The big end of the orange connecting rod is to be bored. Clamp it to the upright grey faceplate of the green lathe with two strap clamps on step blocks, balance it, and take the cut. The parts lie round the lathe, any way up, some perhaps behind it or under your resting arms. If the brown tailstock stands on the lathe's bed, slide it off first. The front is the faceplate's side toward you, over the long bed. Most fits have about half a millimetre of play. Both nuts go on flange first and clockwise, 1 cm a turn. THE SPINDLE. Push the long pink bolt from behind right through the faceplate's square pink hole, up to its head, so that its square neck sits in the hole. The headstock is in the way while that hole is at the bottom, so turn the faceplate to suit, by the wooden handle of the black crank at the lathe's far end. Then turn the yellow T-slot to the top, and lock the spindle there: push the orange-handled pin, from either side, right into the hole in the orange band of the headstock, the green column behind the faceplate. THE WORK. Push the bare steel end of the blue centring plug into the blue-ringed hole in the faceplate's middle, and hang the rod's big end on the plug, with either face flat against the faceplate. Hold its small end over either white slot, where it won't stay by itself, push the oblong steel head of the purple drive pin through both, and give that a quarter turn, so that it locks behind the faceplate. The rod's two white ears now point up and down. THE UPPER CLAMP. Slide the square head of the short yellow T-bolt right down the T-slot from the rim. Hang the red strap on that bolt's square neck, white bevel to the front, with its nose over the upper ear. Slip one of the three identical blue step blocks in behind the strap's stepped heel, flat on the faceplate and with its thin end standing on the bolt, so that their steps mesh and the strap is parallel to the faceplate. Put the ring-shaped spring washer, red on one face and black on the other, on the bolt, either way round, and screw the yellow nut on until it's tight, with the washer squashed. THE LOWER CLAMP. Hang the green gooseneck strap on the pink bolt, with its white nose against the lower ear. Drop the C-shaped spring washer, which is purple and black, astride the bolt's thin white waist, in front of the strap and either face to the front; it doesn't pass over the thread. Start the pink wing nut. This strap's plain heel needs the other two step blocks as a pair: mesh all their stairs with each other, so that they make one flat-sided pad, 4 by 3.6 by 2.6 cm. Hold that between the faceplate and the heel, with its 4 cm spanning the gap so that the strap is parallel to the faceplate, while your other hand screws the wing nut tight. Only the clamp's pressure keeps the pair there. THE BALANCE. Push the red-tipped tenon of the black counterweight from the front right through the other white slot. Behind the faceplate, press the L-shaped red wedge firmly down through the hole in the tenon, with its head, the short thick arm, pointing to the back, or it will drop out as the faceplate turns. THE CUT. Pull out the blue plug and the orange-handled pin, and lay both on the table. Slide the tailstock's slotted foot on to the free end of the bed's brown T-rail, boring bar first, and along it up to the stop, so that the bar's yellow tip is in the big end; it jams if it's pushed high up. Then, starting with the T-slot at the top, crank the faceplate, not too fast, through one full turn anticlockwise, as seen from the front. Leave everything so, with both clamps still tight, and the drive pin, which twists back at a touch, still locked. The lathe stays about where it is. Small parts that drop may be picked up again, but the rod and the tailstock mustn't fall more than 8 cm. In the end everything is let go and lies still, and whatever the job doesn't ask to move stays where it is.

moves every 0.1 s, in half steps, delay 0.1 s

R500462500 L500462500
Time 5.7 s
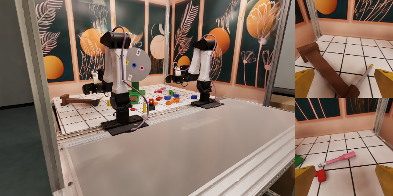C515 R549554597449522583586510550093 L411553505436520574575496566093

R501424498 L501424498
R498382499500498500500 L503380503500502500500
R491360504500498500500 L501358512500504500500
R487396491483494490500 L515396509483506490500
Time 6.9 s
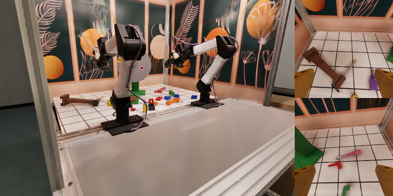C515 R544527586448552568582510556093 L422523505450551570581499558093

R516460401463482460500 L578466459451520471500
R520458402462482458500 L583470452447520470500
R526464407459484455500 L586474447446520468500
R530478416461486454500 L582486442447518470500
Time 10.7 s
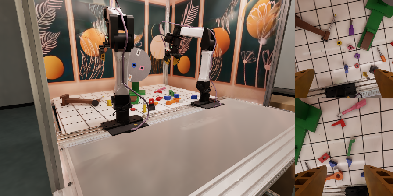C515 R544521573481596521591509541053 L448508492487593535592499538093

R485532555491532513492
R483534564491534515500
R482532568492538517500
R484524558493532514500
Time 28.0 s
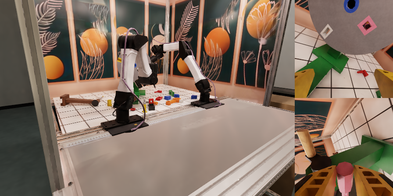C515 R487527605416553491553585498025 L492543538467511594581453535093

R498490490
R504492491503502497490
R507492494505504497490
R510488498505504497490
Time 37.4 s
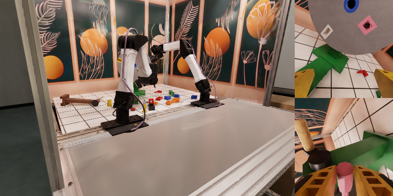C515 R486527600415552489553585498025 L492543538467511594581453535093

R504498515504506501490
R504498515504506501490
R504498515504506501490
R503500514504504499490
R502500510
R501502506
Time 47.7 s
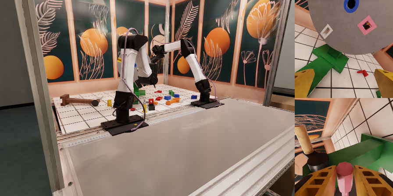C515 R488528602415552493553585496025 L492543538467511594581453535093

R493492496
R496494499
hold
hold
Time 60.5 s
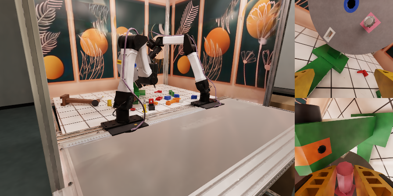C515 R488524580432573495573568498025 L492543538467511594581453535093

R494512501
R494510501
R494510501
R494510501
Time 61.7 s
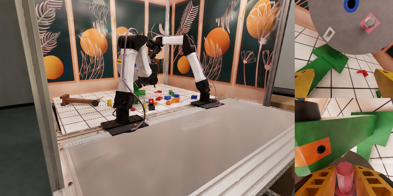C515 R487525579432573492574568499025 L492543538467511594581453535093

R499506504
R499506504
R499506504
R499506504
R499504504
R499504504
R499502504
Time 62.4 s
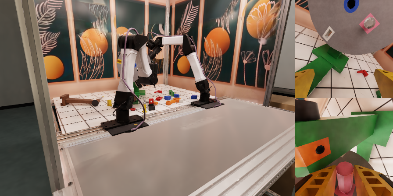C515 R487525579432573492574568499025 L492543538467511594581453535093

R499502504
R499502504
R501500498501500498490
R504500491
R504500491
R504500484499500494490
R507496480498498492490
R507496480498498492490
R507496480498498492490
R505496478499498494490
R502496477499498496490
R500496477
R498496476500498498490
R500496475
R504496474499498494490
R504496474499498494490
R504496474
R504496474499498494490
R504496474
R504496474
R504496474
R504496474
R504496474
R503498489500500498507
R505498503
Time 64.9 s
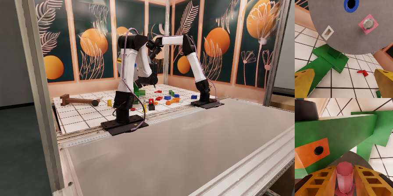C515 R487526579432573492574568499025 L492543538467511594581453535093

R505498503500502500500
R505498503500502500514
R504498501500500500507
R504498501
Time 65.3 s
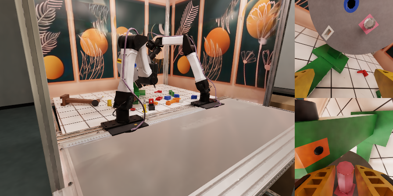C515 R487526579432573492574568498032 L492543538467511594581453535093

R504498501
R504498501
R504498501
R504498501
R505498511
R504498517
R504498522
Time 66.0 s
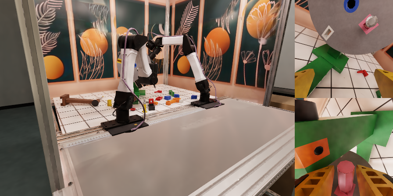C515 R487526579433573492574568498033 L492543538467511594581453535093

R503494520
R507488521
R509486520
R508486523
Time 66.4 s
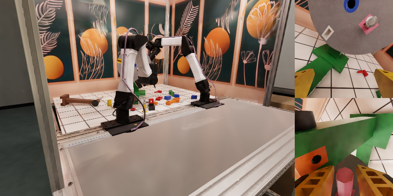C515 R486527582433574492574567498033 L492543538467511594581453535093

R508488523
R508492516500498500481
R510492508500498500481
R511490503500498500489
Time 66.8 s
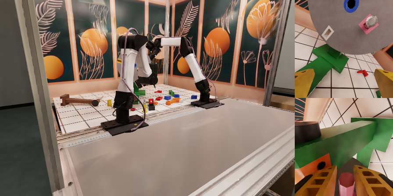C515 R486527584432573492574568498019 L492543538467511594581453535093

R511490501
R511490501
R511490501
R509490504
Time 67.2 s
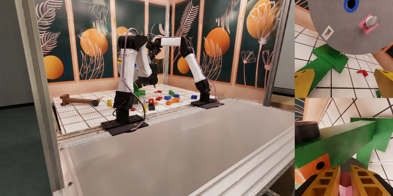C515 R486527584433574492574567498014 L492543538467511594581453535093

R505488503
R502490501
R500496500
hold
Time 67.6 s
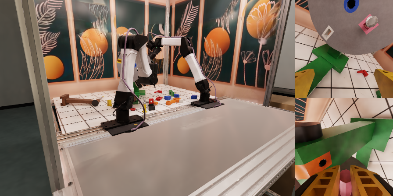C515 R487526585432573492574568498014 L492543538467511594581453535093

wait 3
R494502493
R490506484
R490506486
R494506483
R493500479
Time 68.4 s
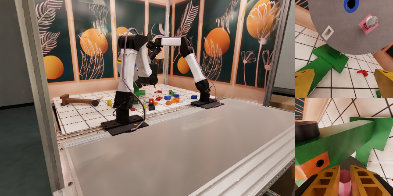C515 R488526585433574491574567498014 L492543538467511594581453535093

R493498479
R492488475
R492484469
R494480469
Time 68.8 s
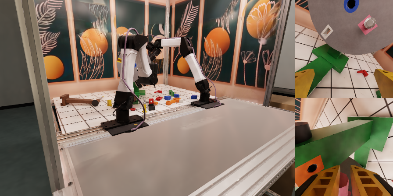C515 R488529584434574491575566497014 L492543538467511594581453535093

R493478465
R493478463
R494480469
R495480474
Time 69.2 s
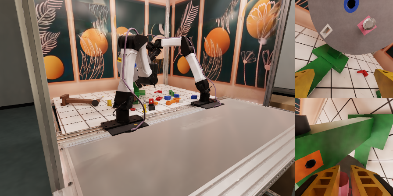C515 R487529582434574490575567497014 L492543538467511594581453535093

R495482479
R495482481
R495482481
R495482481
R496482483
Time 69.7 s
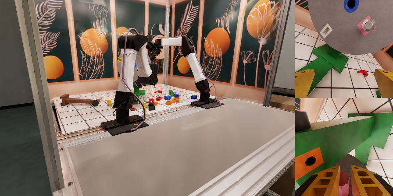C515 R487528581433574491574567497014 L492543538467511594581453535093

R496488485
R497494488
R498500490
R498500490
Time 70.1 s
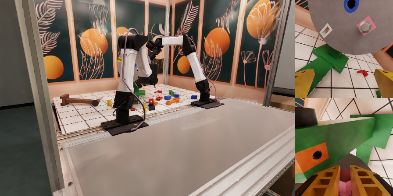C515 R487527581433574494574567498014 L492543538467511594581453535093

R498500490
R498500490
R498500490
R498500490
R498500490
R498500492
R498500492
R505496503
R512490514500500500500
R515486517
R518480520
R521478526
R524482529
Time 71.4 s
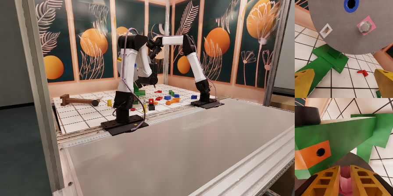C515 R487524580432573494574568498014 L492543538467511594581453535093

R529478542498500500513
R537476557499502502513
R533470587502504516521
R529480614502506524514
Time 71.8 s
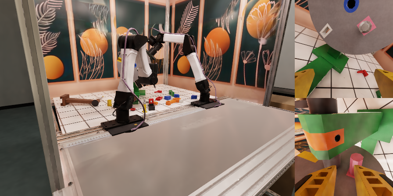C515 R489515579429569490570572500029 L492543538467511594581453535093

R513496623500506533520
R494502621505502542513
R476506618507500550521
R471514619507500552514
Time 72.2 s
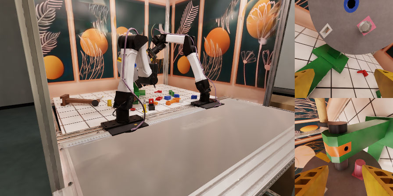C515 R490511588418556487557582497054 L492543538467511594581453535093

R471516627506502554508
R473518635506504556500
R478516634504502555500
R481514629504500555500
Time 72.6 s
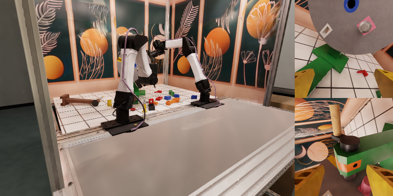C515 R485512597408534483535593495065 L492543538467511594581453535093

R494508605507502542500
R499510591508498539500
R503510586508494541500
R497516577509496535500
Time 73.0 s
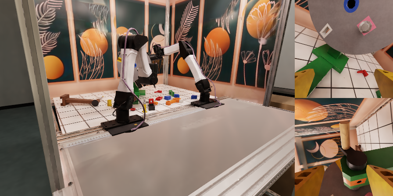C515 R480512605404514477515599494065 L492543538467511594581453535093

R499528570506500525500
R501524562506506517500
R502514555510508514500
R501512553510510514500
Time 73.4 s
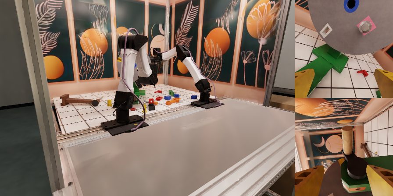C515 R477513607405503470505600493065 L492543538467511594581453535093

R500518556509510512500
R495520553509510510500
R494520551509510510500
R498518550508512508500
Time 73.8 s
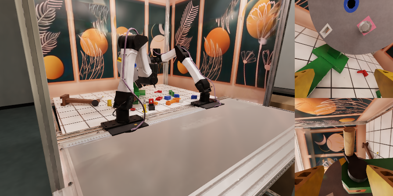C515 R476513607405500467502600494065 L492543538467511594581453535093

R503516553508514508500
R506516556508516506500
R509518558508516506500
R509520558508516506500
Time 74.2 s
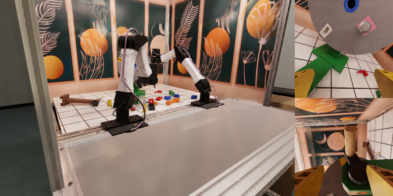C515 R475513606406499466501600494065 L492543538467511594581453535093

R509520558507516504500
R507520552505516503500
R509514543503514503500
R511502536505512503500
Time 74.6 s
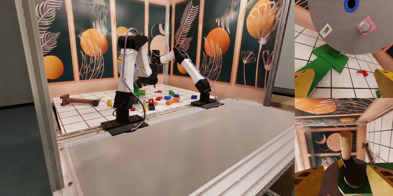C515 R474516609406498467500600496065 L492543538467511594581453535093

R508494525505510503500
R503494512502506501500
hold
R497500495
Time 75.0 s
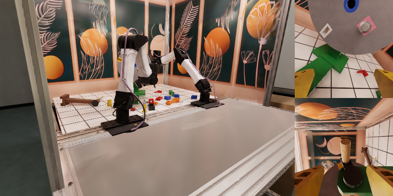C515 R476516613404498472498600497065 L492543538467511594581453535093

R497500495
R496500493
R499500494
R499500496
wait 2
R495500497
R488500495
R482500494
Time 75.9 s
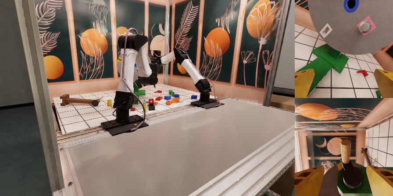C515 R476516613404498473498600498065 L492543538467511594581453535093

R478500493
R473502492
R471510493
R470518495493500496500
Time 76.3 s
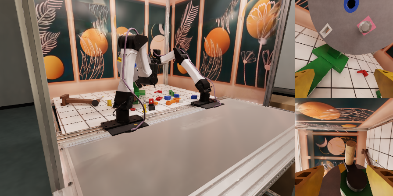C515 R474513613404497473496600501065 L492543538467511594581453535093

R470522495493502496500
R470520495492502494500
R470518495492502494500
R470516497493502496500
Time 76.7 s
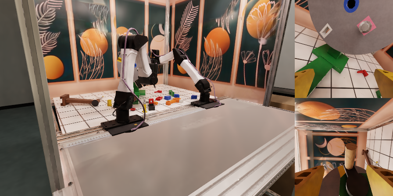C515 R471513612404497473496600501065 L492543538467511594581453535093

R477518498493500496500
R477522498490500494500
R474520496490500494500
R472518495490500494500
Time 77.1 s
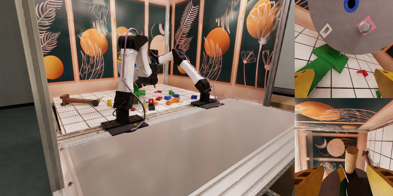C515 R469513612404496474496600501065 L492543538467511594581453535093

R471516491492500494500
R471518491492498494500
R473520492490498494500
R472522495492500494500
